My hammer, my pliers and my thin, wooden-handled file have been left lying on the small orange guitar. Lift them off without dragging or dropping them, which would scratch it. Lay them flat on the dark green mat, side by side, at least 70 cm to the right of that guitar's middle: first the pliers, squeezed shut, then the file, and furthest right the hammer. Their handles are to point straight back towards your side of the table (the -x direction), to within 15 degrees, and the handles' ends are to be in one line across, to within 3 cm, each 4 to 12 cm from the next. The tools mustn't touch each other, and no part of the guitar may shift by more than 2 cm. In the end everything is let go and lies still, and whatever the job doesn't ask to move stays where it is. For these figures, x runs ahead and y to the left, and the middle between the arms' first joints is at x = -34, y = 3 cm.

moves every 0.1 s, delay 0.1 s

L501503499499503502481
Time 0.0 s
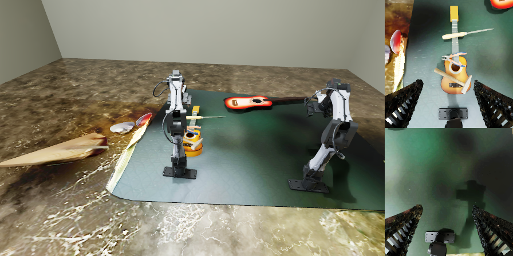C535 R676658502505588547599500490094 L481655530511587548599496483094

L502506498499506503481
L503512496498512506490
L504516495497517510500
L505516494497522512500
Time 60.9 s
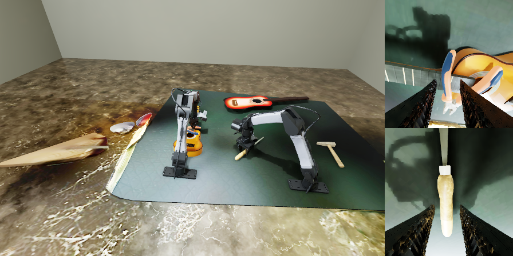C535 R581726500502600500567499426049 L498714554499600495510495401044

R501507502 L501504502
R501506502 L501504502
R500505502 L500504502
R499502502 L500504501
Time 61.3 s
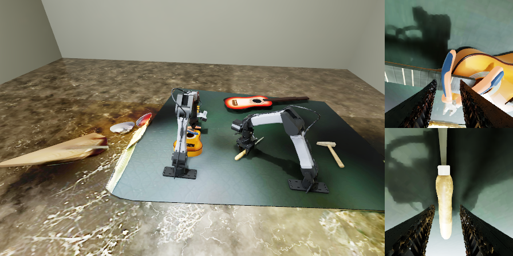C535 R581728499501600500568499427049 L498714554499600495510496401044

R499501502 L500504501
R499501502 L501504501
R500502501 L500504501
L500504501
L500504501
L500504501
L500504501
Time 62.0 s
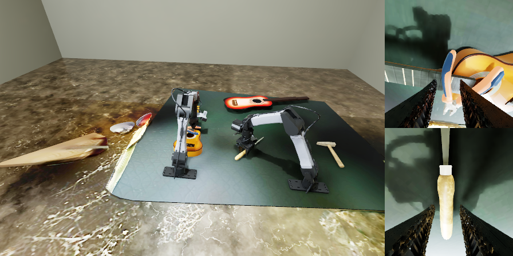C535 R580728500501600501569500427049 L498714555499600496510496401044

L500503501
L500502501
hold
hold
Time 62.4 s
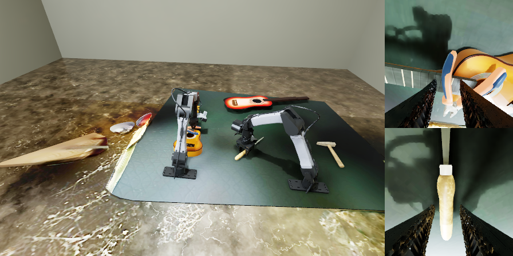C535 R580728500500600501569500428049 L498715555499600496510496401044

hold
hold
hold
L500501500
L500502501
L499501500
L499500500
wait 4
R500499500500500500460 L499499500500500500460
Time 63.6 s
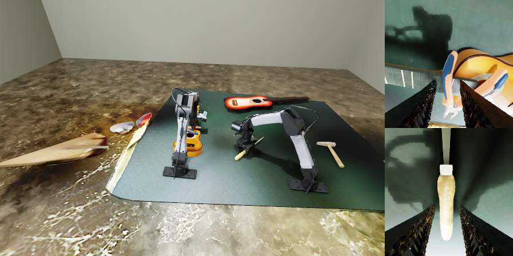C535 R580728500500600501569500428049 L498715555499600496510496401044

R500499500500500500460 L499499500500500500460
R500499500500500500472 L499499500500500500479
R500499500500500500478 L500499501500500500482
R500499500500500500478 L500499501500500500482
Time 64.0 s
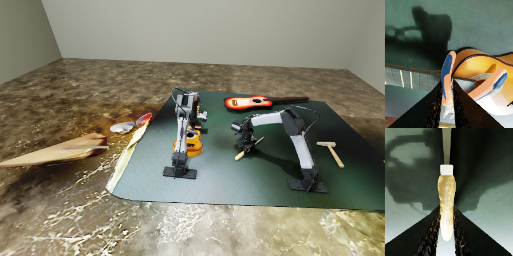C535 R580728500500600501569500428023 L498715555499600496509496401019

R500499500500500500478 L500499501500500500482
R500495500 L500495501
R500490500 L500490501
R500478500 L500478501501500500490
R500466500 L500465501
R500451501 L500452500
R499441501 L499444497
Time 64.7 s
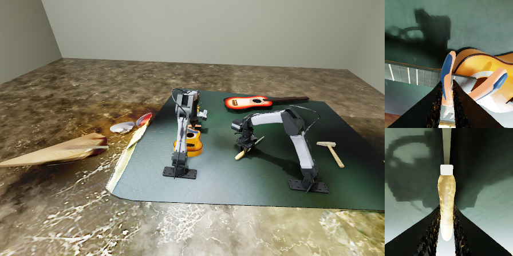C535 R580724500501600500569499428023 L499709557499600499509499400019

R502455499 L498462492
R505471497 L497483487495500501490
R507485495 L497500484493500502490
R505487497 L498502487495500501490
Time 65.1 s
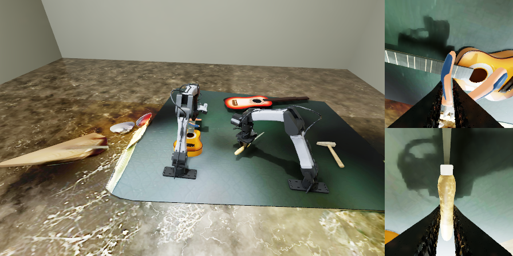C535 R579718500501600500569499428023 L499701558499600500510500400019

R504487498 L498501490496500501490
R504486498 L498500491497500501490
R504486498 L499497493
R504486498 L499497493
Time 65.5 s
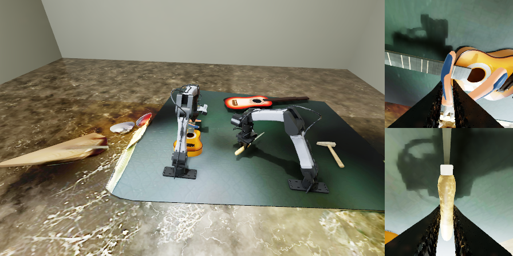C535 R579718500501600500569499428023 L498702557499600498510498400019

R504486498 L498496493
R504486498 L498496494
R504486498 L498496494
R504486498 L498496494
R503488498 L498496494
R501491499 L498496494
R501496499 L498495494
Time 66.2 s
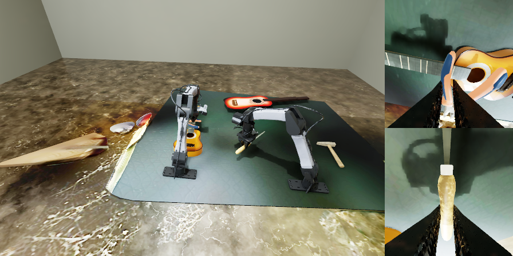C535 R580715500500600500569500428023 L498702557499600497510497400019

R501497499 L498495494
R500497500 L498495495
R500497500 L498495495
R500497500 L498495494
R500497500 L499495494
R500497500 L499495495
R500497500 L498495495
R500498500 L498495495
R500497500 L498495495
R500498500 L499495494
R510497500501499500490 L506495489499502500490
R521496499501498500490 L514494484499504500490
R533495500501495501490 L524493478499508500490
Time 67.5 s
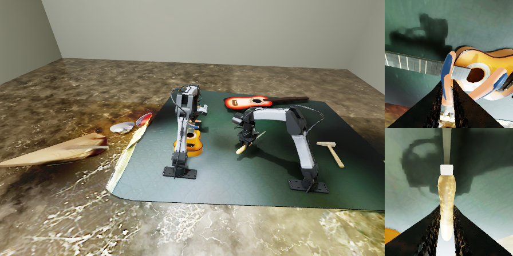C535 R583715498502600499569497428023 L499704555498600495509495401019

R538493503502493502490 L534487475501511500490
R538494506503492503490 L537481474503512499490
R521496507504493503490 L525478482505508498490
R520499507504492503490 L523478483506508498490
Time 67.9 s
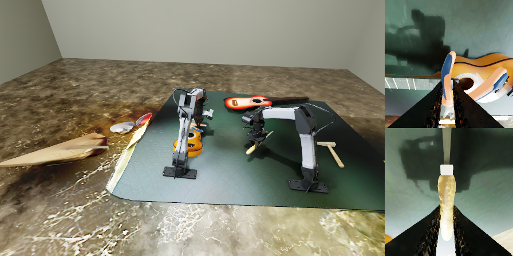C535 R599713497503600497572496431023 L510705547497600491496491400019

R523500507504491503490 L525481481505508498490
R534501505503490503490 L531483478505510498490
R526499508504492503490 L529483483505509498490
R525499508504491503490 L529483483506509497490
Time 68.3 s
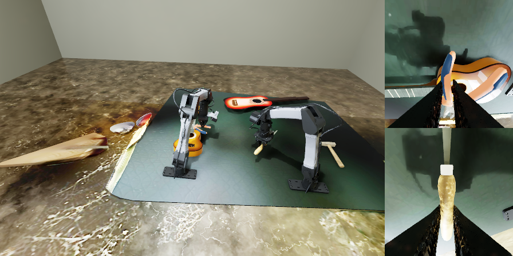C535 R610712497503600497576496435023 L518704541495599491485490402019

R526500507504490503490 L528484483506509497490
R534502505504489502490 L532484480506510497490
R526501507504492502490 L528483485506508497490
R525500508504491502490 L529484484506508496490
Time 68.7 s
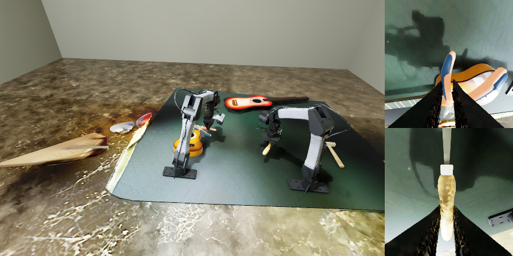C535 R621712496502600497580497440023 L527704534494599491473490404019

R528501509504489502490 L529485484506508496490
R536503507504489502490 L533486480506509496490
R528502507504491502490 L528485484505507496490
R526502508504490501490 L528486483505507496490
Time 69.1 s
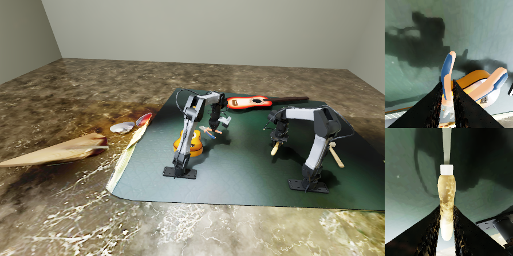C535 R631712495501600497583498444023 L535705529494599492464491407019

R529502508504489501490 L529486483505507496490
R537503508503489501490 L534487481505508496490
R529502508504491501490 L529487485505507496490
R528501508504489501490 L531487486505507495490
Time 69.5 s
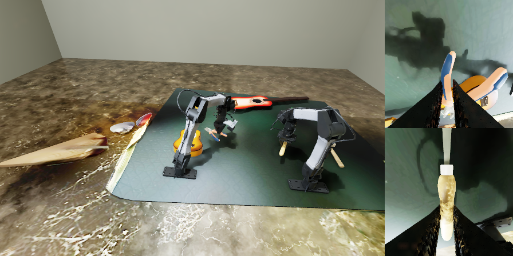C535 R644712495500600497586499449023 L544705521493600493452491413019

R531502507504488500490 L533488488504507495490
R539503507504488500490 L539489486504508495490
R530503508504490500490 L534491488503507496490
R530502508504489500490 L532496484502507498490
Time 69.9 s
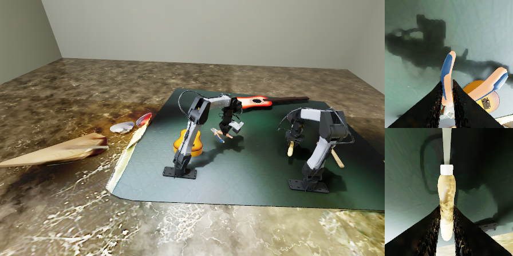C535 R654712494499600497589500455023 L552703517495600496444494417019

R533502509504488500490 L531497483501507498490
R542502509504488500490 L536496480501509498490
R532502509504490499490 L529494483501507498490
R531503510504488499490 L528496482501507499490
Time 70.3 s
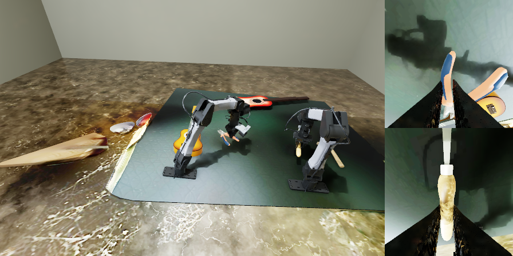C535 R667712493498600497592501460023 L564704511496600498434496425019

R534503511504488499490 L527499481500508500490
R544503511504488499490 L532501478500510500490
R536503513504490499490 L525501481500508500490
R536504516504488499490 L522506481500509500490
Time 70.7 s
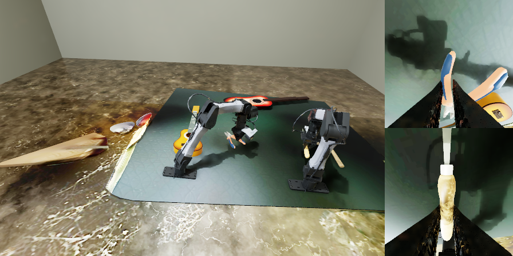C535 R678713490497600497594502467023 L573707505496600498427496431019

R540505518504488498490 L520512484500510500490
R548506518504488498490 L525518483500512499490
R539506518504490498490 L523514487501510498490
R537513518504489497490 L523518490501510496490
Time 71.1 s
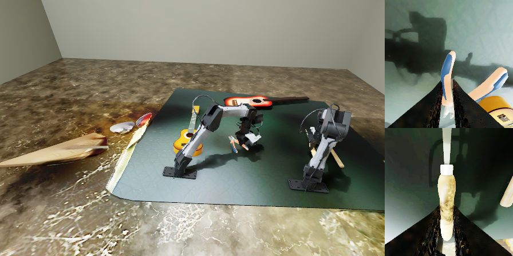C535 R689714490496600497597503474023 L577713500491600497421491439019

R537520517504489497490 L522523495502510495490
R542525516504490497490 L520530496502511495490
R537521516504492497490 L515530496501510497490
R527522518505493496490 L512528497501507498490
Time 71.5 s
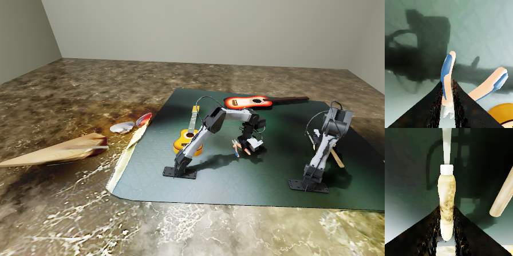C535 R697720490495600496598504481023 L580721498493600498416493446019

R519522519505494496490 L512522499501505497490
R516525517504496496490 L510520500502503496490
R513527512502497498490 L509519499501503497490
R510527508 L508516499501502497490
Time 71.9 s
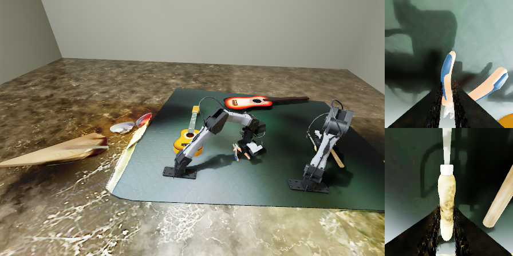C535 R700724492497600499599502486023 L581728498493600498414493449019

R509524507 L509512500501502497490
R509521507 L508511499501502497490
R508518508 L507510499501502498490
R507511507 L506506499
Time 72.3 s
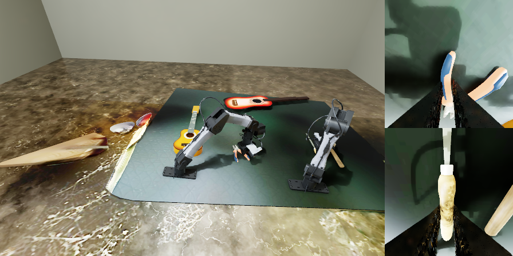C535 R701728493498600499599502487023 L582729498494600498414494449019

R506504507 L506501498
R505504506 L506501499
R505504506 L507501499501501498490
R505504506 L507501499501501498490
R506504506 L507501499501501498490
R505504506 L507501499501501498490
R505504506 L507501499501501498490
R505504506 L507501499501501498490
R505504506 L507501499
R506504506 L507501499
R505504506 L506501499
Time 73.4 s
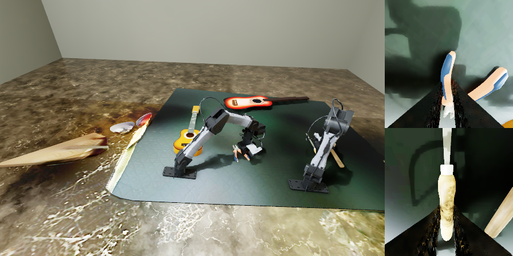C535 R701728493497600499599502487023 L582729498494600498414494450019

R505502506 L506501499
R505502505 L506501499
R504502505 L506501499
R505502505 L506501499
R505502505 L506501499
R504502505 L506501499
R504502505 L506501499
R505502505 L505501499
R505502505 L505501499
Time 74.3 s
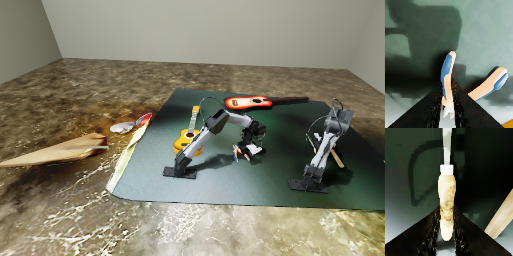C535 R702728493497600499599502487023 L582729498494600499413494450019

R504502505 L505501499
R504502505 L504501499
R505502505 L503501499
R505502505 L503502499
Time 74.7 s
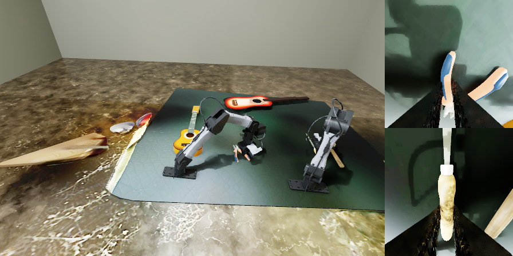C535 R702728493497600499599502487023 L582729498494600500413494451019

R505502505 L503501499
R505502505 L503501499
R505502506 L503501499
R504502505 L503501499
R503502503 L503502499
R502502502 L503501499
R502502502 L503501499
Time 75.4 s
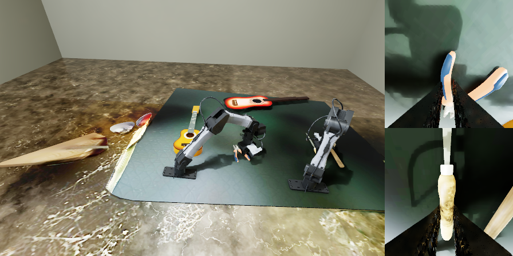C535 R702728494498600499599502487023 L582729498494600500413494451019

R502502502 L503501499
R502502502 L503501499
R501502502 L503501499
R501502502 L503501499
L503501499
L502501499
L502501499
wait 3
R499501499500500500522 L501501499500500499526
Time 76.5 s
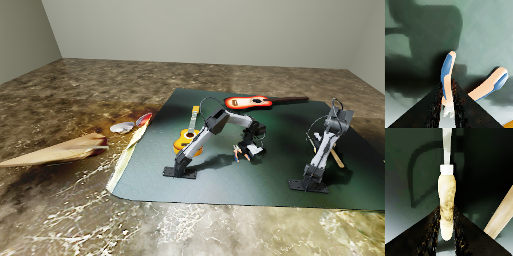C535 R703728494498600500599502487023 L582729498494600500413495451019

R499501499500500500522 L501501499500500499526
R499501499500500500519 L501501500500500499521
R498499497 L493501501
R498498497 L490501502498498503500
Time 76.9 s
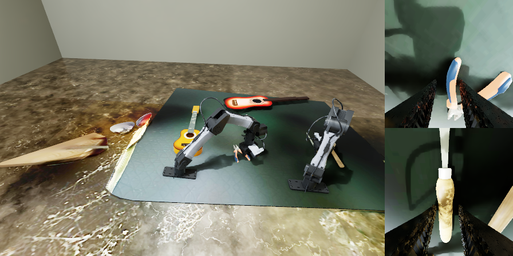C535 R703729495499600501599501487043 L585729497498600501412498452044

R497498496 L490501502498498503500
R496487496 L490497502498498503500
R496477496 L490492502498499503500
R486466497 L489485502498498503500
R474458497499498501500 L488479503499498503500
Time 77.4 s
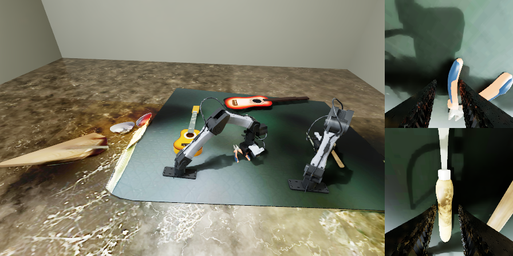C535 R704727496499600501599501487043 L587729497499600501412500452044

R465454494 L485473503499498504500
R454460494499497501500 L479468503499496504500
R450469493 L473464504499495505500
R447477492498499501500 L467461504498493505500
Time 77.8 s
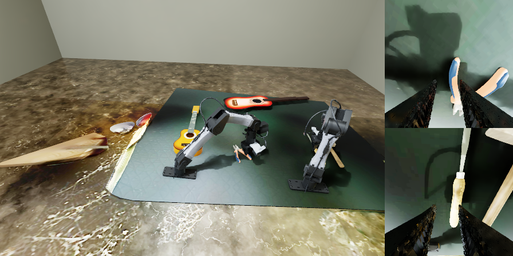C535 R694717499500600503600500492043 L588726498501600501413501451044

R458485488497500502500 L468460504499494504500
R458491484496501502500 L465455506499493503500
R456494483496501502500 L461453508499492502500
R449494485496500501500 L454455510499491503500
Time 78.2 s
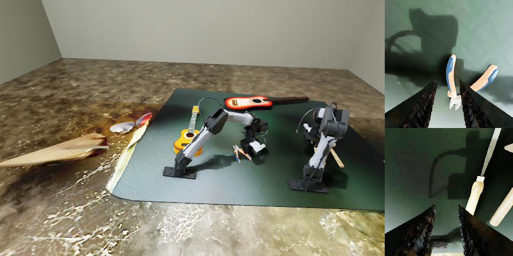C535 R682715500499600503600501495043 L587720498502600501415502448044

R458492486497500501500 L454463508499492504500
R461492486497501501500 L452469507499492505500
R460493484497502501500 L451472506498492505500
R453494484497501500500 L447472508499491505500
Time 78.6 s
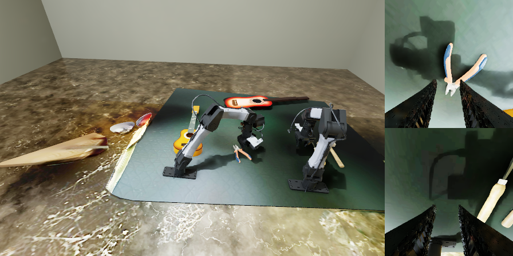C535 R669715501499600503600501499043 L580715500503600501418503443044

R461494483497501500500 L454472508499492504500
R464493484497502500500 L454472508499491503500
R464493484497502500500 L453474507500492502500
R457493485 L448476507499491503500
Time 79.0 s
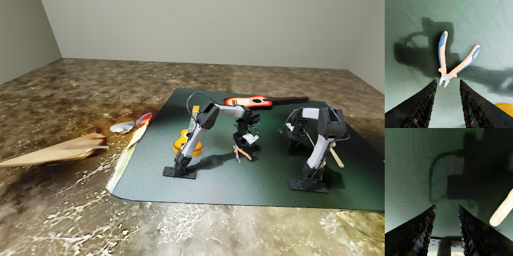C535 R656715502499600502600501502043 L573712502502600501422503438044

R465493486497501500500 L456476507500492502500
R468493488498502500500 L459476508501492500500
R466492491498502499500 L457479507500492501500
R459492493498501499500 L453479508500491501500
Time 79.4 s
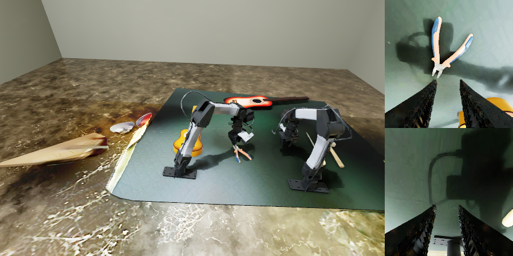C535 R644714501498600502600502504043 L565709504502600501426503433044

R466493493 L460479508501492500500
R469494493497501499500 L460479506501493500500
R468494492497501499500 L458480505501493500500
R461493494 L454481506501492500500
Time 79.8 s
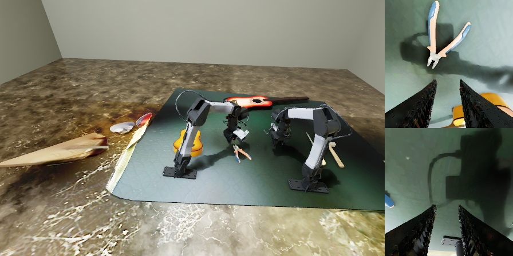C535 R632714502498600502600502507043 L558707506504600502430504429044

R468493492 L459482506501492501500
R470494492497501499500 L460481505501493501500
R469494492497501498500 L459482504501493501500
R462494492497500498500 L453483504500492501500
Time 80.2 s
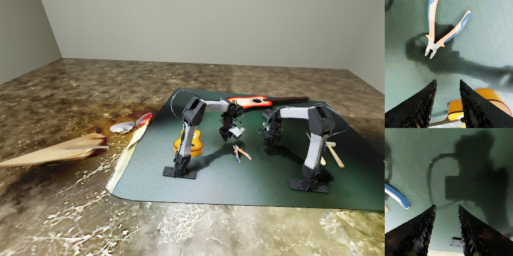C535 R619714503498600502600502510043 L552705509505600503434506425044

R469494490497499498500 L457483504501493501500
R471493491497500498500 L459483503501494501500
R471493491497500498500 L458484501501494501500
R464493493497500498500 L454485502500493501500
